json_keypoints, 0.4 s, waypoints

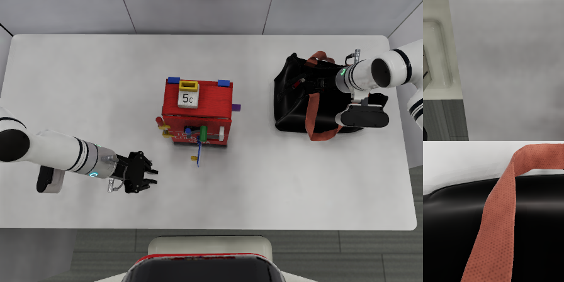R 493 -312 108, 33 0 -95, 5 100 1, 19. L 249 128 164, -6 -47 -88, 100 -6 -4, 16. Camera 147 -11 866, 25 0 -97, -1 -100 0
{"right": {"points": [454.1, -311.2, 221.0, 492.2, -331.1, 107.3, 494.2, -291.9, 107.8]}, "left": {"points": [256.6, 184.7, 269.6, 267.3, 126.7, 163.6, 231.7, 128.8, 164.9]}}

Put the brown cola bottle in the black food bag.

{"right": {"points": [427.0, -313.8, 301.2, 465.1, -334.6, 187.6, 467.2, -295.3, 187.9]}, "left": {"points": [256.6, 184.7, 269.6, 267.2, 126.7, 163.6, 231.7, 128.8, 164.9]}}
